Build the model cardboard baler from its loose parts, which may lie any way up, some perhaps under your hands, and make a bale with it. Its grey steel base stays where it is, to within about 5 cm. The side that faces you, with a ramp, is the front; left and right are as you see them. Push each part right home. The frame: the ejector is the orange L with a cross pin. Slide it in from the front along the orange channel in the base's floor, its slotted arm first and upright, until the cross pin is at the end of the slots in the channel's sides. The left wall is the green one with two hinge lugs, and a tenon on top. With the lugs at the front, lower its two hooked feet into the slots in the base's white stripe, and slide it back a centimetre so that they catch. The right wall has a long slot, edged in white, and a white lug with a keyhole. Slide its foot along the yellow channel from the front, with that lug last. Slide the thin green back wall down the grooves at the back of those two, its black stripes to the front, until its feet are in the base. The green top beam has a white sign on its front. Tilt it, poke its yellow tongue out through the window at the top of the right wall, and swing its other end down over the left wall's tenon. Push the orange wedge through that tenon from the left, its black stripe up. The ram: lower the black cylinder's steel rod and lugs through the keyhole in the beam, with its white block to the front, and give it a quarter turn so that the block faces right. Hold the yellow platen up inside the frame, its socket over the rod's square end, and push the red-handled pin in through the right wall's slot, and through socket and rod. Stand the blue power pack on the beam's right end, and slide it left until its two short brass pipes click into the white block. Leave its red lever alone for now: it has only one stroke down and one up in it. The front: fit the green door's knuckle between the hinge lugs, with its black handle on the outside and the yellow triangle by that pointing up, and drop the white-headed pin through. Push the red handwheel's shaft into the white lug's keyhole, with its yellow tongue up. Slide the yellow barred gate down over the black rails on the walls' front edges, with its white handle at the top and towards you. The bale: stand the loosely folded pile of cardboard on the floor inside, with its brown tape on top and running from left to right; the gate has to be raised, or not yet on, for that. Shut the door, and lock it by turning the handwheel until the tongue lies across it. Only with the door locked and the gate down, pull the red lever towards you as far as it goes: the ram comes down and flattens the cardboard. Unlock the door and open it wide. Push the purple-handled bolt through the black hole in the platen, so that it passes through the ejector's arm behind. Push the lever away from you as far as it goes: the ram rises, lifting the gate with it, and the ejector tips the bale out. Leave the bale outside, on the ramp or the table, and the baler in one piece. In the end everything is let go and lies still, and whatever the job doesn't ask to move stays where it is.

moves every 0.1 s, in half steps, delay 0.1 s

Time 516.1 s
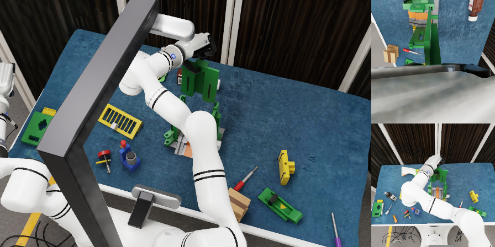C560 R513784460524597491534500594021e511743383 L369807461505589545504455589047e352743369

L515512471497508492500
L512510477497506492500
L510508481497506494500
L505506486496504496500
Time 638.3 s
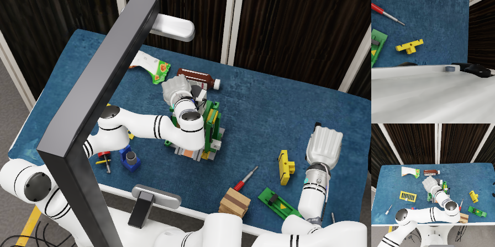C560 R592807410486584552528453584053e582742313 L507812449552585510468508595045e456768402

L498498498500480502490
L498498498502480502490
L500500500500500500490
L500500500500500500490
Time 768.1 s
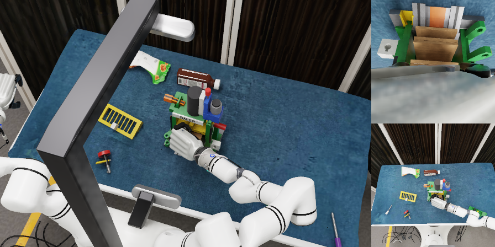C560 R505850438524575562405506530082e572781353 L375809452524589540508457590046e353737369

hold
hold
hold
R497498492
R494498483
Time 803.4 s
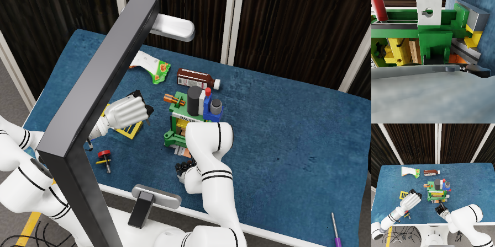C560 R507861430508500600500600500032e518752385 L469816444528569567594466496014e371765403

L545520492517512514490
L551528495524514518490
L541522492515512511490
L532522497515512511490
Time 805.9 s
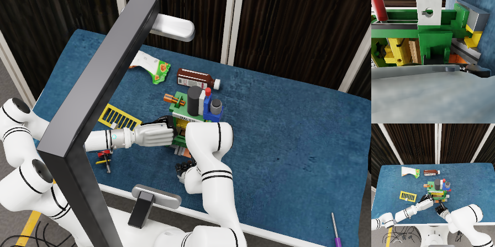C560 R507861430508500600500600500032e518752385 L486835443529551581594500467014e388774412

L500508500
L500508500
L500508500
L498510500
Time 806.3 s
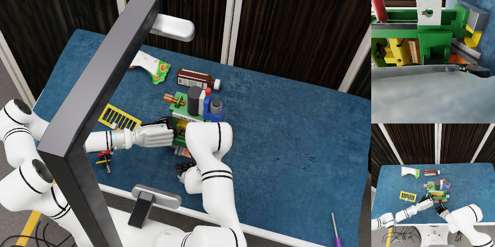C560 R507861430508500600500600500032e518752385 L486836443529551581594500467014e388775411

L498510500
L498508502
L498506502
L498502502
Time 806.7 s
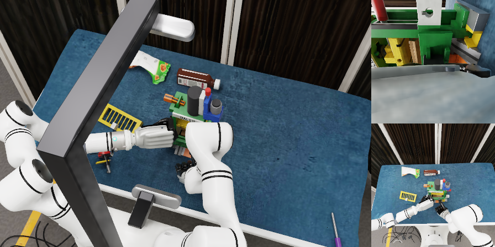C560 R507861430508500600500600500032e518752385 L486838442529551581594500466014e389776411

hold
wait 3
L500502500
L502504498
L502506498
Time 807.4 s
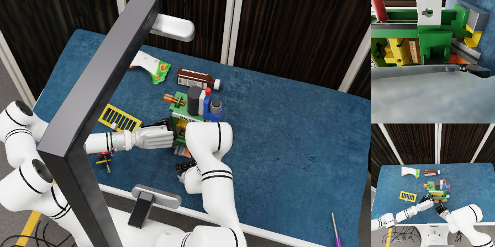C560 R507861430508500600500600500032e518752385 L486838442529551581594500467014e389776411

L502508498
L500508500
L500506500
L500508500
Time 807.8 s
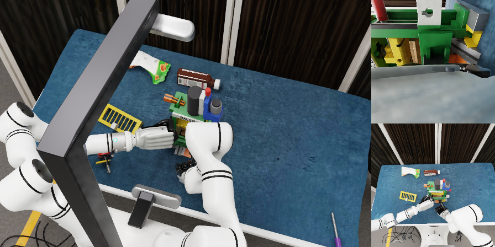C560 R507861430508500600500600500032e518752385 L486839442529551581594500467014e389777411

L500500500
hold
hold
hold
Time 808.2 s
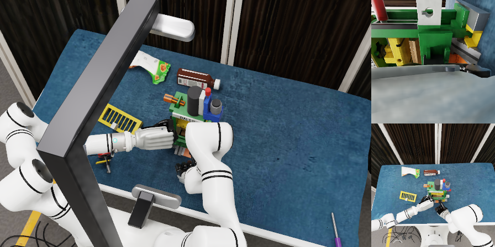C560 R507861430507500600500600500032e518752385 L486839442529551581594500467014e389777411

hold
L502502500
L504502500
L504504502
L504504502
L502506500
L500500500
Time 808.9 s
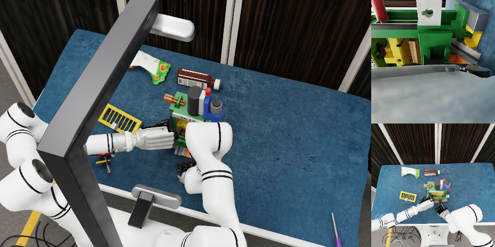C560 R507861430508500600500600500032e518752385 L487839442529551581594500467014e389778411

hold
hold
hold
hold
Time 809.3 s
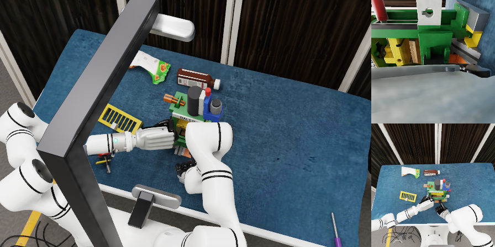C560 R507861430508500600500600500032e518752385 L487840442529551581594500467014e390778411

R498500500 L502500500
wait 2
R496500500 L502502500
hold
L502502500
L502504500
R500500500 L500500500
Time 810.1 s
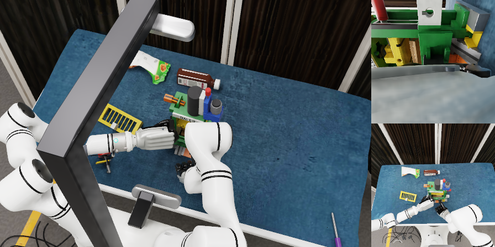C560 R507861430508500600500600500032e518752385 L487840442529551581594500467014e390778411

hold
hold
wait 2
R502500500 L500502500
R504502502
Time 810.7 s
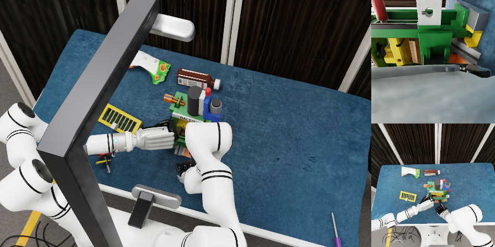C560 R507861430508500600500600500032e518752385 L487840442529551581594500467014e390778411

R502502504
hold
R500500502 L502502500
R500500502
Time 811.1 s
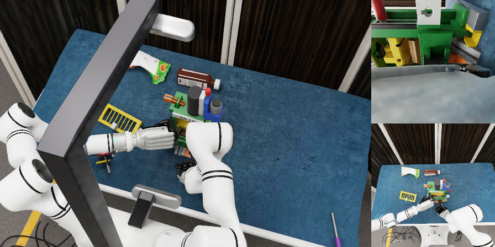C560 R507861430507500600500600500032e519753385 L487840442529551581594500467014e390778411

R500500500
R500500498
R502500498 L500502500
R502500496
R504500498 L500502500
R504502500
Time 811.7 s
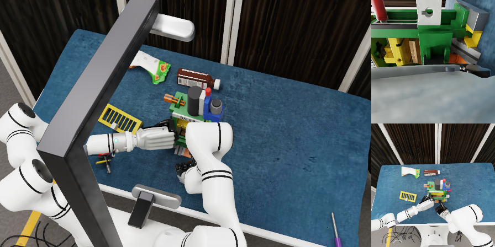C560 R507861430508500600500600500032e519753385 L487840442529551581594500467014e390778411

R504502502 L500504500
R504500504
R502500502
R500500500
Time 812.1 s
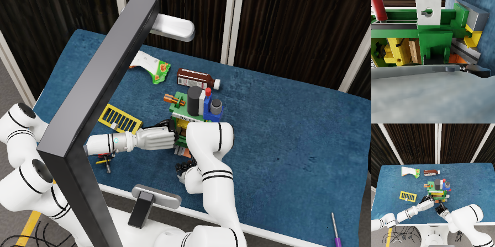C560 R507861430507500600500600500032e519753385 L487840442529551581594500467014e390778411

hold
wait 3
L498498500
L498492500
R502500502498500500490 L500492498
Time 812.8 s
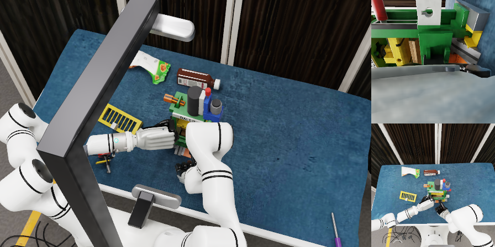C560 R507861430507500600500600500032e519752385 L487840442529551581594500467014e390778411

R504500504496500502490 L500492500
R506500505 L500494500
R506500505496500502490 L500496500
R506500505
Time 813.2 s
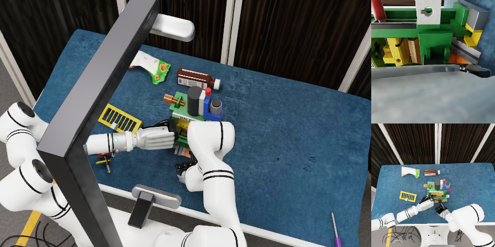C560 R506861430507503600499600497032e520751385 L487840442528551581594500467014e390777411

R506500503 L500496500
R506500503 L500496500
R506500503 L500496500
R506500503
R506500503
R506500503
R506500503
R506500503
R506500503
R504500500
R502500498500504500490
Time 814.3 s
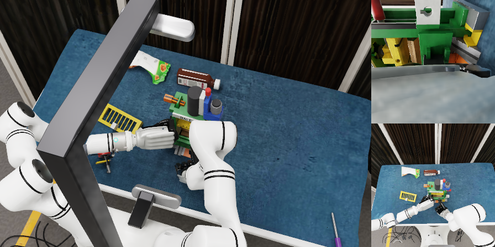C560 R506861431506503600499600497032e520751385 L487839442529551581594500467014e390777411

hold
hold
hold
hold
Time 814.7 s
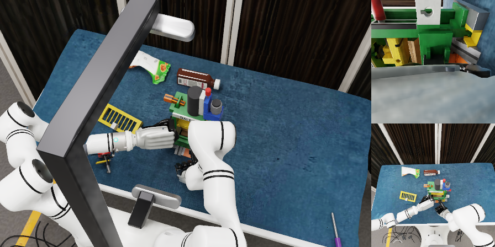C560 R507861430507503600499600497032e520751385 L487839442529551581594500467015e390777411

hold
R502500498
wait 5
L500502500
L500504498
L500506500
L500506500
L500506500
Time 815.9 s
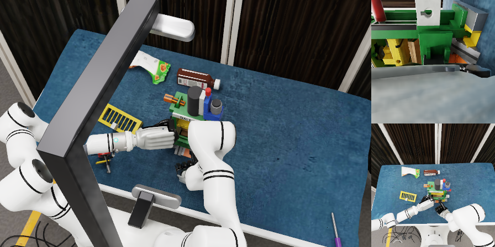C560 R507861430508503600499600497032e520751385 L487839442529551581594500467015e390778411

L500506500
L500506500
L500500500
hold
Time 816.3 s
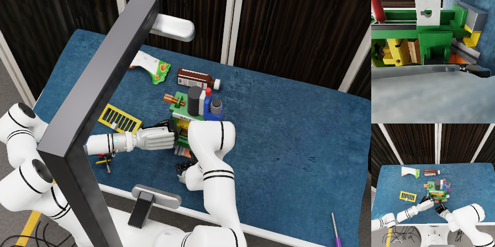C560 R507861430508503600499600497032e520751385 L487840442529551581594500467015e390778411

hold
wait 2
L500500500
L500498500
R498500498
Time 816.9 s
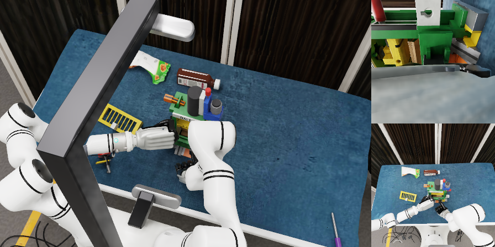C560 R507861430508503600499600497032e520751385 L487840442529551581594500467015e390778411

hold
hold
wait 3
R496500498
R494500497
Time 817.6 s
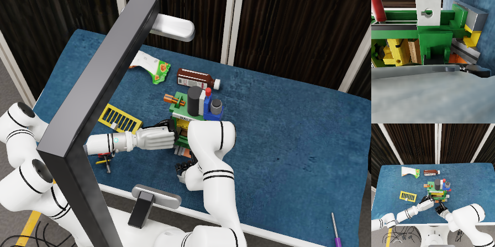C560 R507861430508503600499600497032e520751385 L487839442529551581594500467015e390778411

R494500499
R496500500
hold
hold
R498502502
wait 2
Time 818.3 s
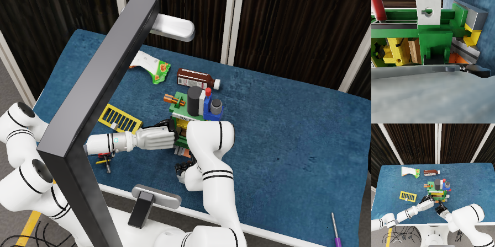C560 R506861430508503600499600497032e519751385 L487839442529551581594500467015e390778411

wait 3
L500502500
hold
L500504500
L500506500
L500506500
L500500500
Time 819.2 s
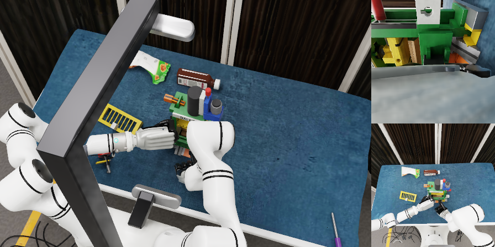C560 R506861430508503600499600497032e519751385 L487840442529551581594500467015e390778411

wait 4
L500498500
L502494498
L502494498
L504496498
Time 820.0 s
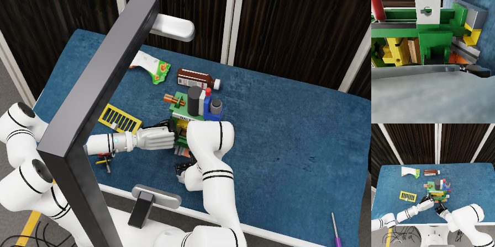C560 R506861430508503600499600497032e519751385 L487840442528551581594500467015e390778411

L504498498
L506498499
L506498499
L506498497
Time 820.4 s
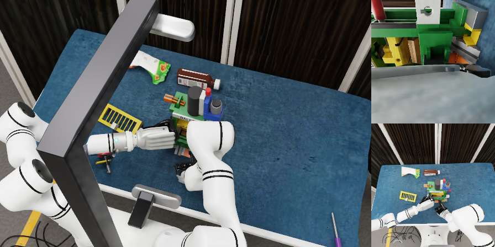C560 R506861430508503600499600497032e519751385 L487840442528551581594500467015e390777411

L500500500
hold
L498498498
L500500498
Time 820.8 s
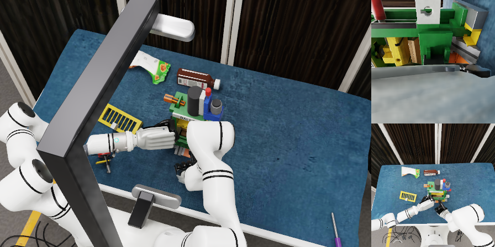C560 R506861430508503600499600497032e519751385 L487840442528551581594500467015e390777411

L500500498
R500498502 L498498500
R502498504
R502498504
hold
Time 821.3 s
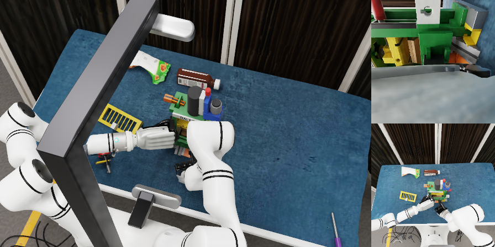C560 R506861430508503600499600497032e519751385 L487839442528551581594500467015e390777411

hold
hold
hold
hold
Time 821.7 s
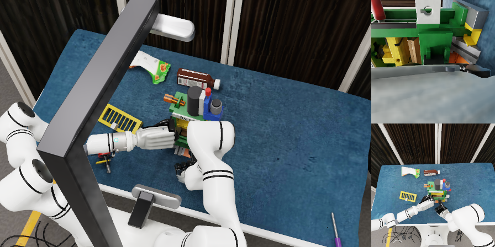C560 R506861430508504600499600496032e519751385 L487839442529551581594500467015e390777411

hold
R502498504
hold
hold
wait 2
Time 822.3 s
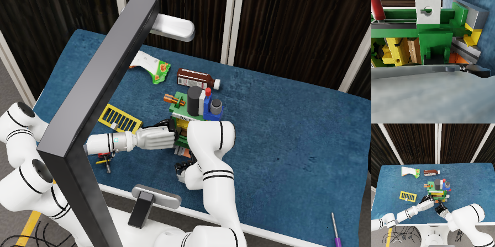C560 R506861430508504600499600496032e519751385 L487839442529551581594500467015e390777411

hold
L500502500
L500504500
L500506500
L500506500
L500506500
L500504500
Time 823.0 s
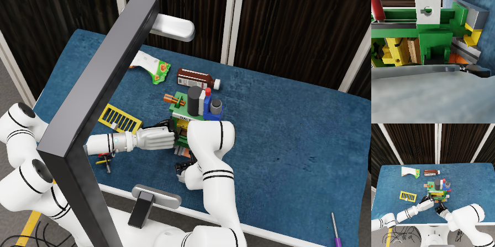C560 R506861430508504600499600496032e519751385 L487840442529551581594500467015e390778411

L500504500
L500506500
L500508500
L500500500
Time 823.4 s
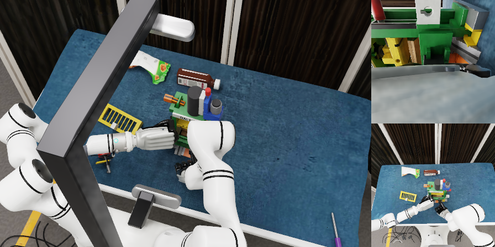C560 R506861430508504600499600496032e519751385 L487840442529550581594499467015e390778411

hold
hold
hold
hold
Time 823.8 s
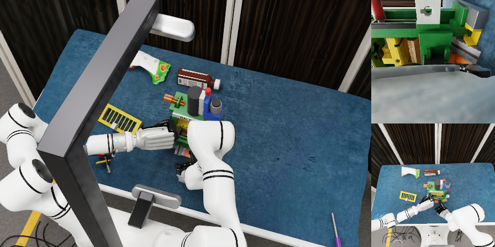C560 R506861431508504600499600496032e519751385 L487840442529551581594500467015e390778411

R500500500 L502502500
R500500498 L504504502
L504504502
L504502502
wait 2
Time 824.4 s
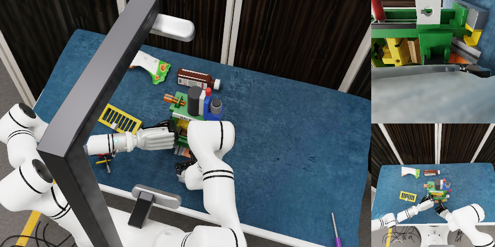C560 R506861431508504600499600496032e519751385 L487841442529551581594500467015e390778411

hold
R498502498498500500514 L500500500
R498502498498500500510
R498502498498500500507
R498502496
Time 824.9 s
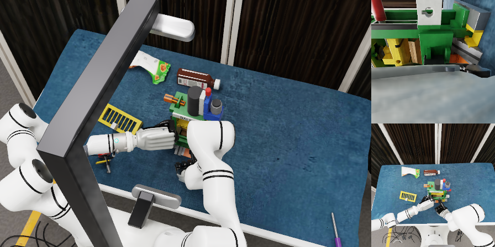C560 R507860431509503600499600497033e519751385 L487841442529551581594500467015e390778411

R497504494
R497504494
R497504494
R497504492
R497504492
R497506492
R497506492
R497506492
R497506492
R497506492
R497506492
R497504494
R498502496
R498502496
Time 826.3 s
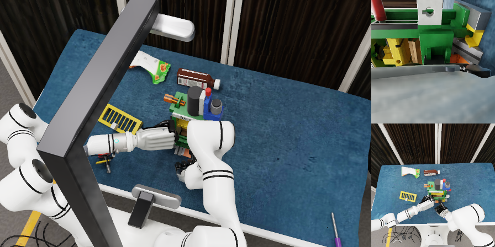C560 R506860431508504600499600496033e519750385 L487841442529551581594500467015e390779411

R498502496
R498502496
R498502496
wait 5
L500502500
L500504500
L500506500
L500508500
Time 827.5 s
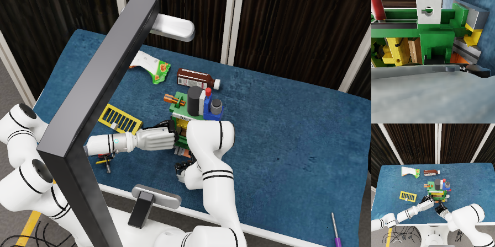C560 R506861430508504600499600496033e519750385 L487841442529551581594500467015e390779411

L500500500
L500500500
hold
hold
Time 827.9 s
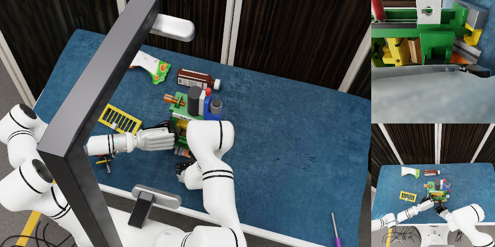C560 R506861430508504600499600496033e519750385 L487841442529551581594500467015e390779411

hold
L500502500
L500504500
L500506500
L500506500
L500506500
L500506500
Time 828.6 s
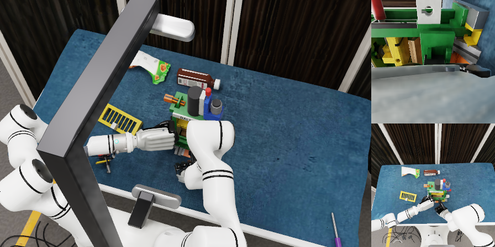C560 R506861430508504600499600496033e519750385 L487841442529551581594500467015e391779411

L500508500
L500508500
L500510500
L498512500
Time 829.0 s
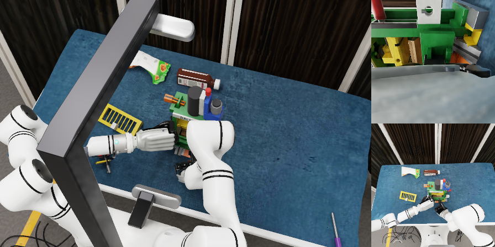C560 R506861430508504600499600496033e519750385 L487842442529550581594500467015e391780410

L498514500
L500500500500500500490
hold
hold
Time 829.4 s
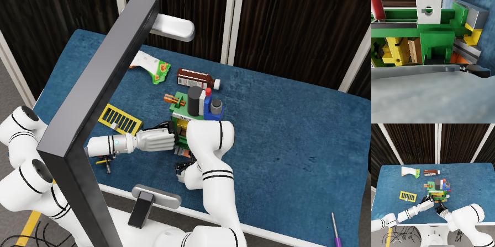C560 R506861430508504600499600496033e519750385 L487842442529550582594499467015e391781410

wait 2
L498504500
L498506498
L498508498
L498508500
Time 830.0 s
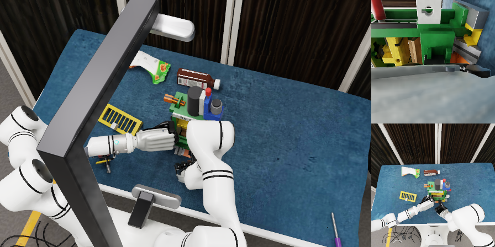C560 R506861430508504600499600496033e519750385 L487842442530550582594499467015e391781410

L498510500
L500500500
L500500500500500500490
hold
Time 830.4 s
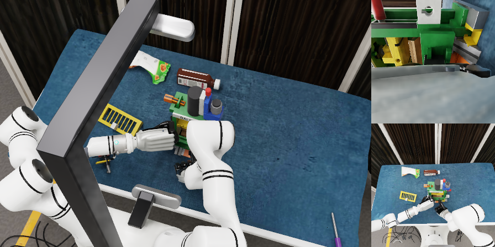C560 R506861430508504600499600496033e519750385 L487842442530550582594499467015e391781410

hold
hold
hold
L500500500500500500530
L500500500500500500530
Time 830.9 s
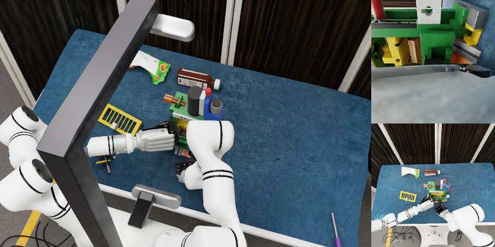C560 R506861430508504600499600496033e519750385 L487842442530549582594499466015e391781410

L500500500500500500521
L500500500500500500506
hold
hold
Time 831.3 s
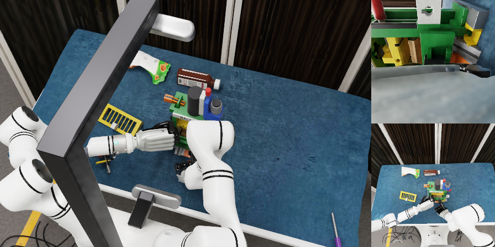C560 R506861430508504600499600496033e519750385 L487842442530549582594499466034e391781410

hold
L497494490
L492488479
L485480464
